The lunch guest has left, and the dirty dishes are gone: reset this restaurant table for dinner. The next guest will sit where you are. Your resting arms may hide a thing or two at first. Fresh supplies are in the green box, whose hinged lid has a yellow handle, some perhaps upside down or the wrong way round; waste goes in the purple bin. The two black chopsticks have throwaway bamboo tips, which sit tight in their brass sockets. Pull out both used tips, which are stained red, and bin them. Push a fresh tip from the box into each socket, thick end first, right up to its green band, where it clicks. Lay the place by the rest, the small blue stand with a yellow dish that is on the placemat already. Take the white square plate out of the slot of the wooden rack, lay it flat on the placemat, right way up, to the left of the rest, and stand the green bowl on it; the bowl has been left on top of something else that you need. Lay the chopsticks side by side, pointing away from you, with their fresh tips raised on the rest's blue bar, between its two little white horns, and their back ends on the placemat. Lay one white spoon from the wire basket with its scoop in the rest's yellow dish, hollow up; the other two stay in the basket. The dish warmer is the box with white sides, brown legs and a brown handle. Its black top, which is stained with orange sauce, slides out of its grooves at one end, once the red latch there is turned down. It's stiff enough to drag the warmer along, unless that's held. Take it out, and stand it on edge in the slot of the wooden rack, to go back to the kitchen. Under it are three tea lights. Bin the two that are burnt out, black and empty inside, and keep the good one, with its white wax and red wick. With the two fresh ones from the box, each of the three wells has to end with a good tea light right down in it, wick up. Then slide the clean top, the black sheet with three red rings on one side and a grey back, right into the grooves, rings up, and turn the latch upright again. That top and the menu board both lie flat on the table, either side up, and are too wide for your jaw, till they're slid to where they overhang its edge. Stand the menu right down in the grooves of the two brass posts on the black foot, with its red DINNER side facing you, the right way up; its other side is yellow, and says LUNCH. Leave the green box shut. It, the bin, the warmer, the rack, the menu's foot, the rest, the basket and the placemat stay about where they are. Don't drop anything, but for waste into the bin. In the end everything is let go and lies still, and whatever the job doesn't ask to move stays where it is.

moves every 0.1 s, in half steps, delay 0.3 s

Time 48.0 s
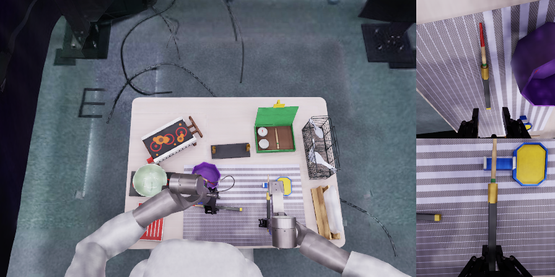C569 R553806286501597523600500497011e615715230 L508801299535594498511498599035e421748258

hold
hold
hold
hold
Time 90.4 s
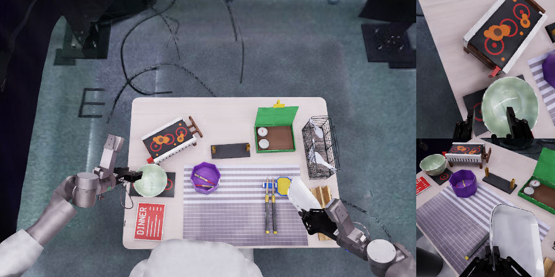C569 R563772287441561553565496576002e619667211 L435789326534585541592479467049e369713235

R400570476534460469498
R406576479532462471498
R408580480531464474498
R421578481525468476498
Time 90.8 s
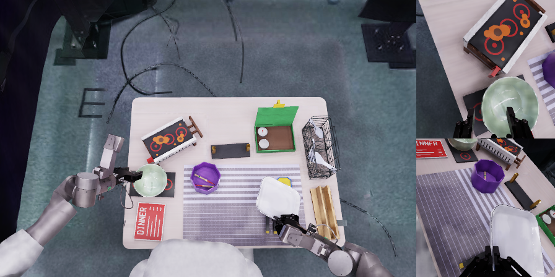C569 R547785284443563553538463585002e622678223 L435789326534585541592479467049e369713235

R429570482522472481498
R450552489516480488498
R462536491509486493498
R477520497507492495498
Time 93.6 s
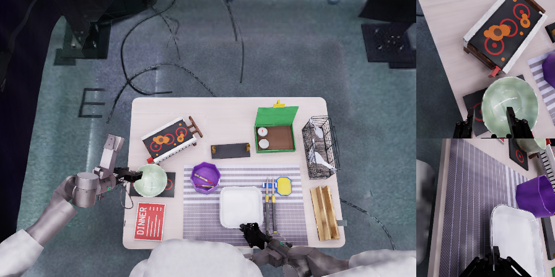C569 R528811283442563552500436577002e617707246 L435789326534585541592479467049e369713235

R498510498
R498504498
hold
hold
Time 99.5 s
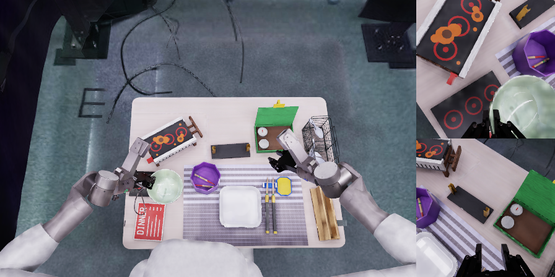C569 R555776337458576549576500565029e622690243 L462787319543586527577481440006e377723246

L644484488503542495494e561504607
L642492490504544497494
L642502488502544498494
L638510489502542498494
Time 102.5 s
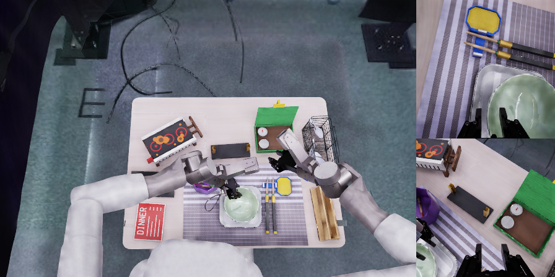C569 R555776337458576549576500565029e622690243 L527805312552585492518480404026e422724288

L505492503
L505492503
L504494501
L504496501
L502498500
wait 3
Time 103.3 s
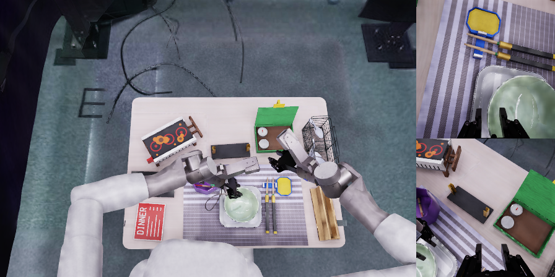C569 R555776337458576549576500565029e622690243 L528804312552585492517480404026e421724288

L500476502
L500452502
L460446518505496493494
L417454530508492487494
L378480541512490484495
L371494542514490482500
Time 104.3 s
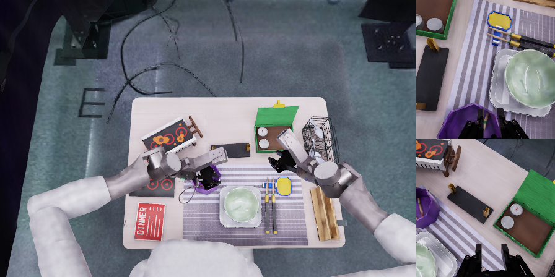C569 R553776339459576551577499563027e621692247 L499793323567574506521488403016e392717276

R382520551505504505492 L358510540512488484488e446490429
R378520551503504506492 L358510542510488483492
R378522551503504506487 L358512542512488484500
R378520553505504505491e427574571 L356512542512486484500
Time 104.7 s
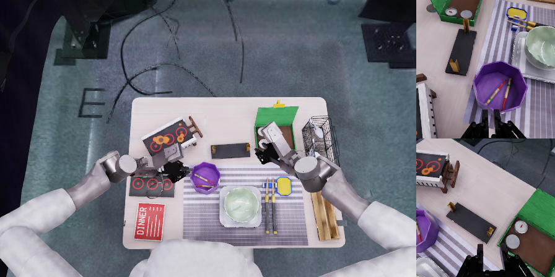C569 R538778347460573555580498560022e615699257 L476792330575565516526494404002e379713264

R380522551505506507486e418576562 L372512536508488487500
R378524551505506507490 L384512534509490489500
R378524549503506506500 L419508525507492491500
R380518551505506505500 L442510518503492495500
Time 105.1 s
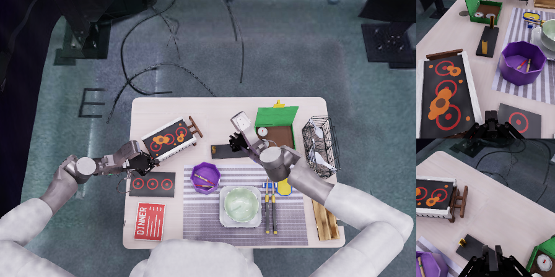C569 R512782361461569561583498555001e599712274 L447793338581551527532499405000e374712257

R397516543503504506500 L471504508
R414516536503502504500e416538522 L478504505502498498500
R441512526503502504500e439532509 L490502501e503512495
R455514512 L496504501
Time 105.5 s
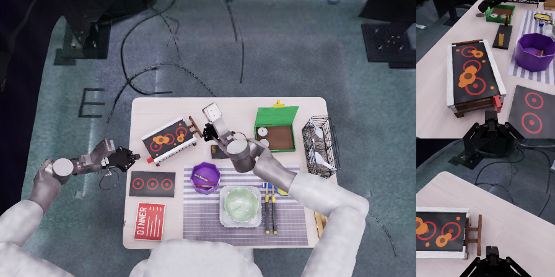C569 R493784370461566565585500552000e584720282 L437794342582548531535500406000e374713256

R473512506
R480504503500502502500 L500504498
R488502502 L500504498
R494504499 L500504498
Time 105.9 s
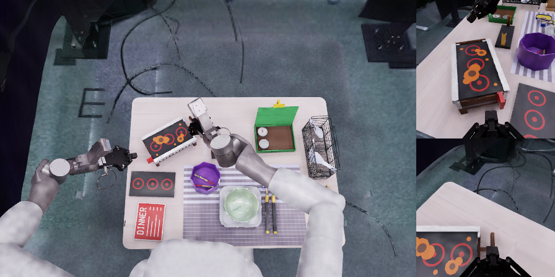C569 R485786375461564566586500551000e574724285 L436793342583546532536501407000e374714255

R495504497 L500504498
R495504495 L500504498
R495504495 L500504498
R495504495
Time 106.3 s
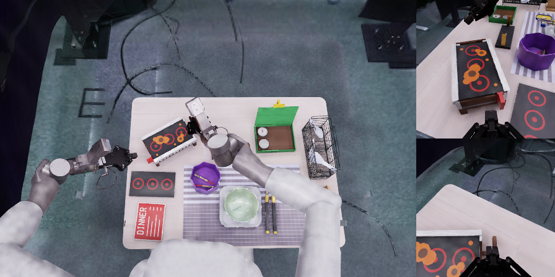C569 R484786376461563567586500550000e572724285 L436793342583547532536501407000e374714255

R495502497
R495502497
R495502497
R495502497
R495502497
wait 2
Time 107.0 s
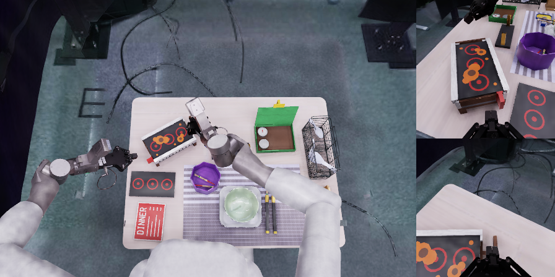C569 R483786375461564567586500550000e572724285 L436794342582547532536501407000e375714255

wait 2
L508518501
L516534502
L529540504
L534538509
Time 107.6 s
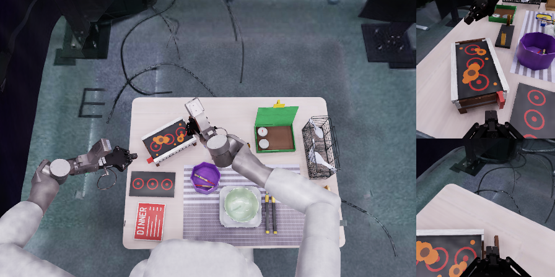C569 R483786375461564566586501551000e572725285 L436795342582547532536501407000e376715256

L533520504
L528502496
L520490485
L515484480
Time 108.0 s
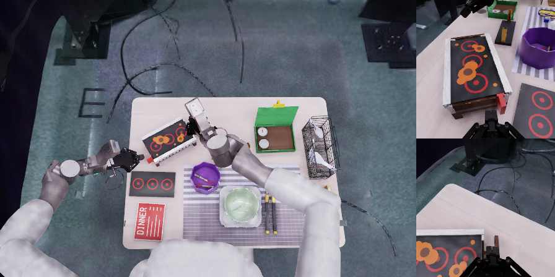C569 R483786375461564566586501551000e572725285 L443801343582547532536501407000e378719258

L513492474
L516502471
L514514472
L513518474
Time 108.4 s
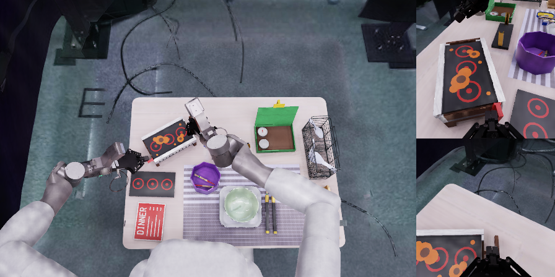C569 R483786375461564566586501551000e572725285 L446799340582547532536501407000e377718257

L509516481
L508512485
L505506491
L503502495
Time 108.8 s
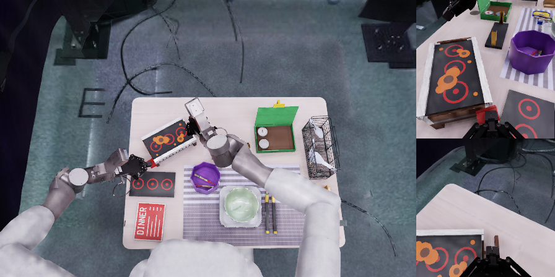C569 R483786375461564566586501551000e572725285 L448802336582547532536501407000e377718255

hold
hold
R502516502 L484496490
R502532502 L469494482
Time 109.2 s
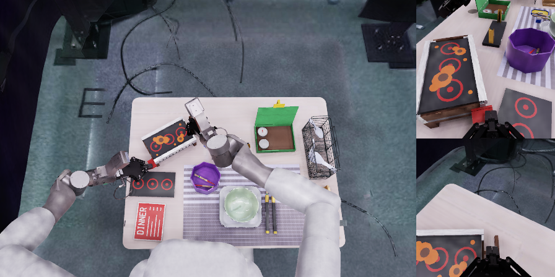C569 R483786375461563567586501551000e572725285 L449803335582547532536501407000e377718254

R502552498 L463508511501504492500
R501560496500498498500 L470520543505508481500
R501550496 L471526569507508481500
R499538496 L472528575508506483500
R498524498 L491518564507500489500
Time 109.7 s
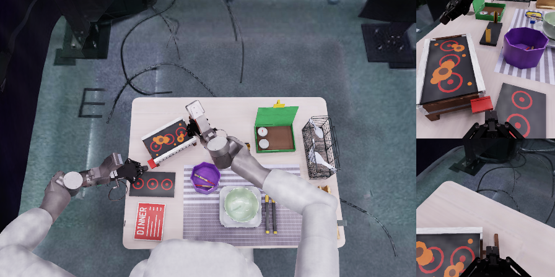C569 R483794376461563567586500551000e570726284 L444804336587540528531499405000e382722258

R499518496 L507512550503498494500e623528572
R500510498 L517504534e570508541
R498504498 L511498523
L504498512
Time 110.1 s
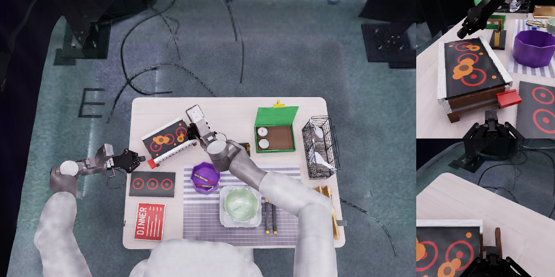C569 R483799375461564567586500551000e568728284 L443808346591532526528500404000e403733272

L501498506
L499498506
L499498504
hold
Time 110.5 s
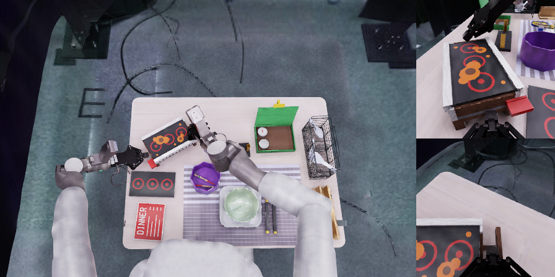C569 R483800375461564567586500551000e567728284 L444808348591532527529500404000e409733275

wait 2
R491500493 L500500500500500500500
R480500489
R469500482
R469502478
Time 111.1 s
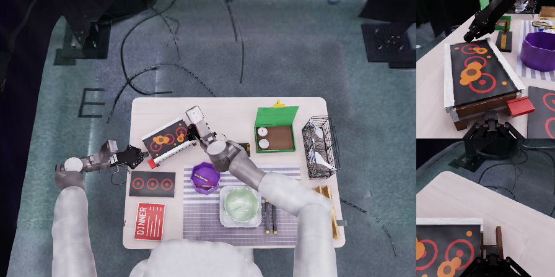C569 R483800375461564567586500551000e567728284 L444808348591532527529500404000e409733275

R466502476
R464502475
R469502478
R475502483
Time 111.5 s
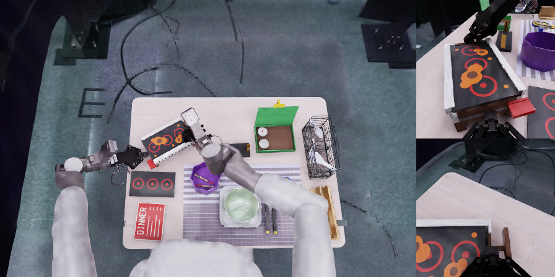C569 R478800372462563567586499550000e565729284 L444808348591532527529500404000e409733275

R486502488
R493502491
R495504493
R495504495
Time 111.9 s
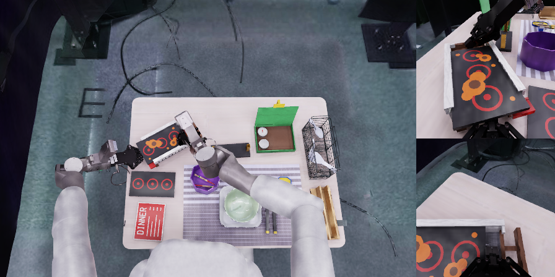C569 R474800370461563567586499551000e563730283 L444808348591532527529500404000e409733275

R495504495
R495502495
R497502494
R497502494
R495502495
R497502494
R497502494
R497502494
R497502496
R497502496
R497502496
R497502496
R497502496
R497502496
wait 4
R502478502 L480500489
R506456503 L460500477
R535432503505500503514 L443492466489486495500
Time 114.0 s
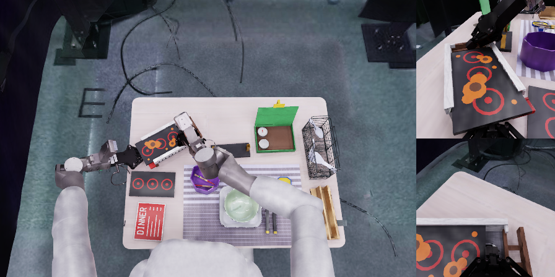C569 R474800369461564566586500551000e564730283 L444807348591532527529500404000e406733273

R564422499511502505509 L442482460480474489500
R580454491511504505521 L465472454467464480500e370460389
R574484484511504507514 L495468466460456473500
R576524479511502505516e562514449 L513468476461456467514
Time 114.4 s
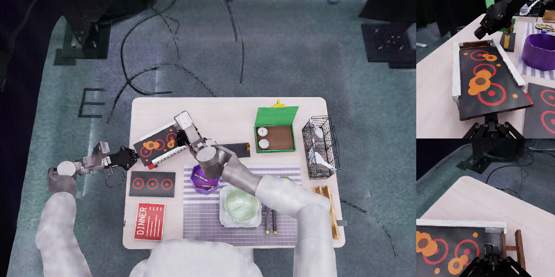C569 R479788366458561567585501552011e573729281 L434804344588529538542490410000e392730263

R577546475508502503509e553518446 L511476476463456465511
R562550481505504503505 L507484479465456464515
R543540492 L509488481466456460507
R528526498504502499500 L509492481468458456511
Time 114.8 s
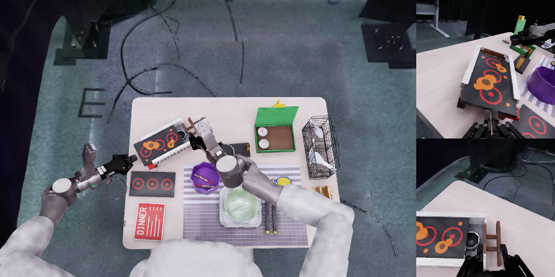C569 R490791362456554571585501552028e583729275 L434798343578523558561459432010e379725248

R525518503 L509496481471458453507
R517510504 L508502483475458453511
R515502506 L510504484477460451507
R511498509 L512510484480462446500
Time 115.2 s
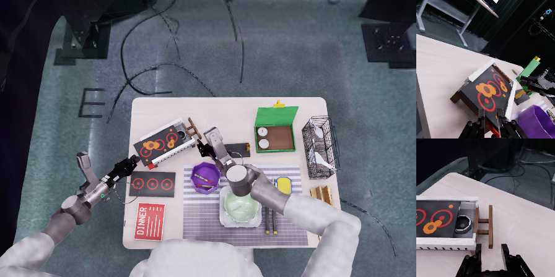C569 R495797360455552572585501552029e586731271 L435795341562515577560428466022e376724239

R511498509 L510512486484462444500e538550456
R511498509 L510520486489466447500e549556457
R511498509 L506522487491468449500
R511498509 L501522490495476462500
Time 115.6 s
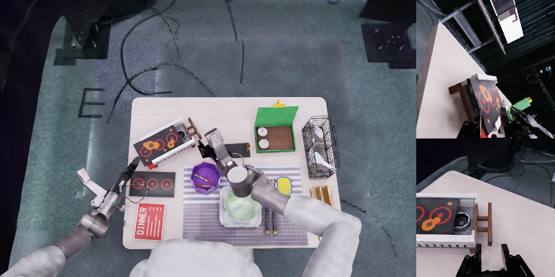C569 R495797360455553572585501552029e586731270 L437796339541507591533406492028e381731232

R509498507 L503518492496484474500
R505498505 L497514496498490484500
R503498504 L499508496499494490500e523516477
R503498504 L495506497e517510477
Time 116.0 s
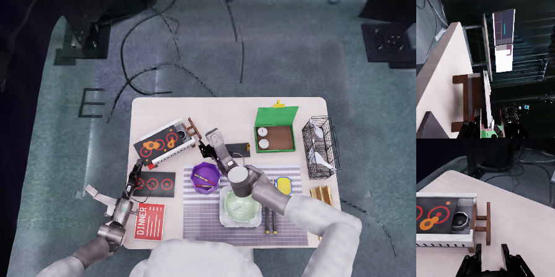C569 R496797360456553573586500552029e586731270 L438799338526501597505400500028e389739226

R501498504 L493506495
R501498504 L495504497
R500496502 L499504496
R500496502 L500504498
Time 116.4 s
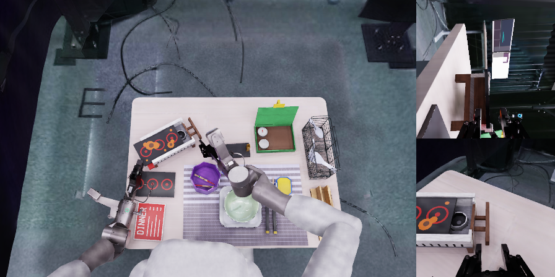C569 R496798360456553573586500551029e587731270 L438799338523500597500400500028e392741224

R500496502 L500504498
R500498502 L500504498
R500498502
R500496502
R500498502
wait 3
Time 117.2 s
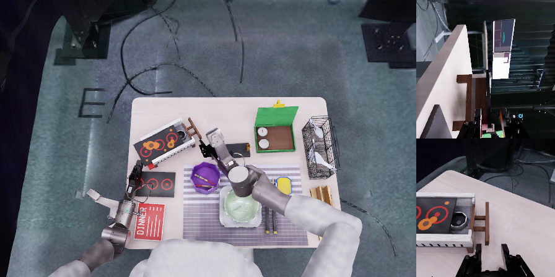C569 R496797360456553573586500551029e586731271 L438800338523500597501400500028e392742224

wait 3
R489516508500502500486 L502500518500502500495
R480534513500504500486 L505498534500502500495
R472538516500504500491 L504494546
R474536516 L505496548500502500500
R480524513 L503496538
R487516510 L500494526e515510504
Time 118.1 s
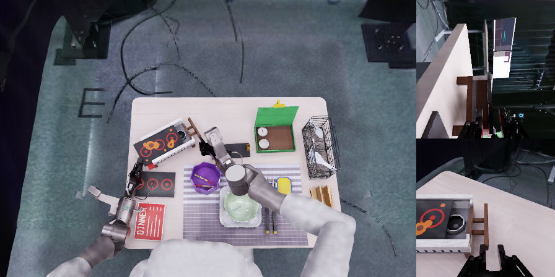C569 R493802364458552575587500549016e581733272 L439800343524501597500400501024e394743227

R493506505 L502498512e514508496
R494502501 L495500505
R494500497 L496502501
R494500497
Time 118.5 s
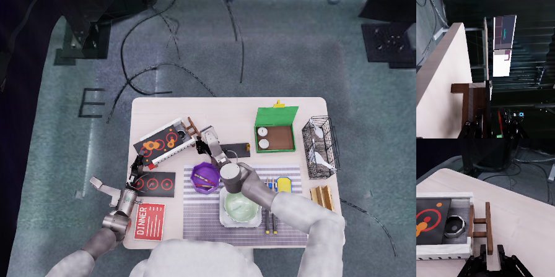C569 R492805366459552575587500549016e577735273 L440800348525501597501400500024e395744229

R495500497
R495500497
R495500497
R495500497
R495500497
R496502499
hold
R498500500498498500484 L500500500500502500475
R498500500500498500484 L500500500500502500475
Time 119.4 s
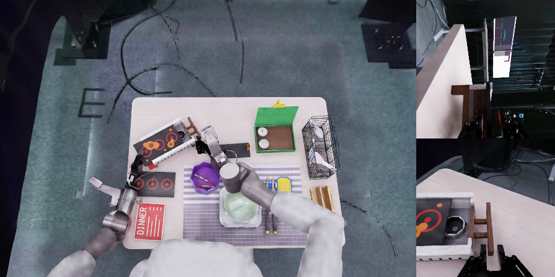C569 R491805366458552574587500549016e576735273 L439800348525501597501400501024e396744228

R500500500500500500493 L498498502500500502487
R502500500500502500493 L498496502502500502494
R502500502500502500493 L498498502502500502494
L500498502500500500494
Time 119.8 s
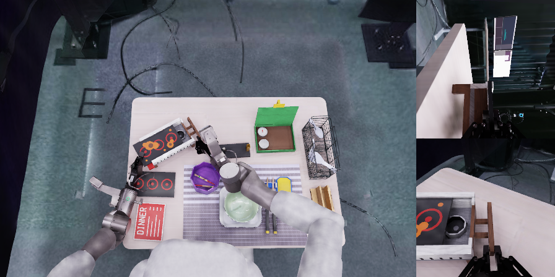C569 R491805366457553574587500550008e576735273 L439800348525501597501400501006e396744228

hold
hold
hold
hold
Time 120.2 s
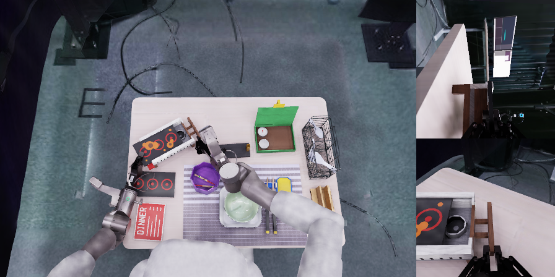C569 R491805366458553574587500550008e576735273 L439800348525501597501400501006e396744228

L485498492
L470498484
L452498472
R504500501 L443498468
R504500501 L439498466
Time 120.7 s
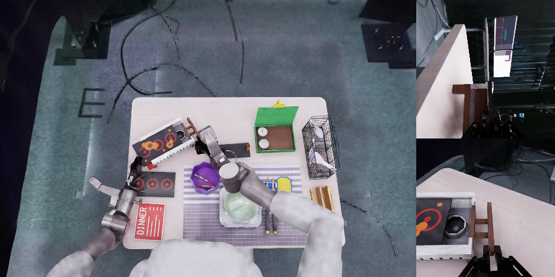C569 R490805366458552574587500550008e576735273 L437800346526501597501400501006e394743227

L441498466e485484466
L441498466e489486465
L437498464
L439498466
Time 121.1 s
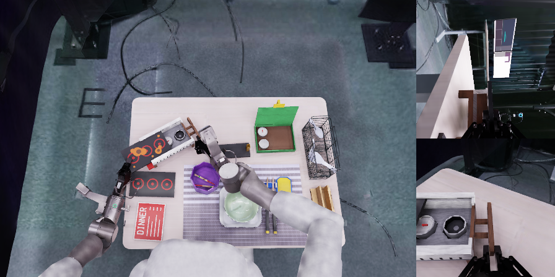C569 R491805366458552574587500549008e576735273 L426800340526501597501400501006e389739223

L439498466
L446498471
L452498474e497492478
R498500498 L467500480e503498479
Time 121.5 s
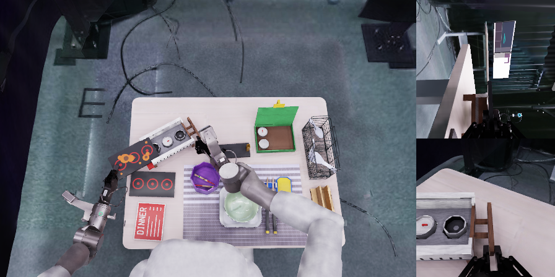C569 R491805366458552574587500549008e576735273 L415800333526501597500400501006e386735218

R495500497 L471502484
R495500497 L487500492
L495498497
hold
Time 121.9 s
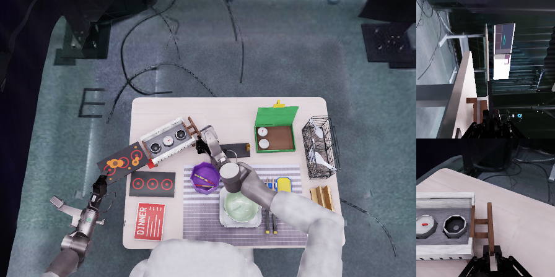C569 R492805366458552574587500549008e576735273 L407800329525501597501400501006e385733215

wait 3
R498500498500498500514
R498500498500498500507
hold
hold
